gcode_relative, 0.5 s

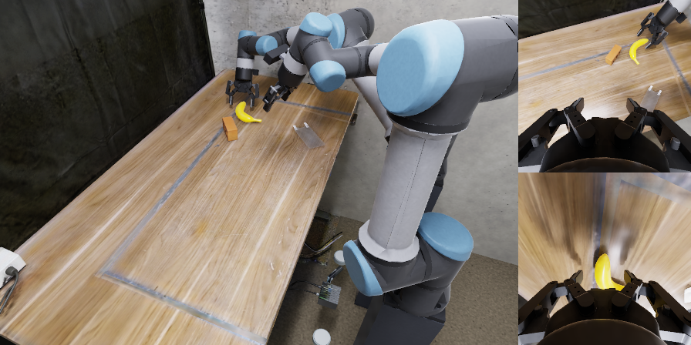R 762 -390 28, -6 42 -91, -99 -13 0, 85. L 500 -83 251, 40 -13 -91, -31 -95 -1, 85. Camera 191 826 790, 28 -70 -65, -93 -37 0

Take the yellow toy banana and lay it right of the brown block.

T1 G91 G1 X1.5 Y-11.9 Z25.6 A-0.1 B-0.1 C0.0 S84.8
T2 G91 G1 X0.0 Y0.0 Z0.0 A0.0 B0.0 C0.0 S84.9
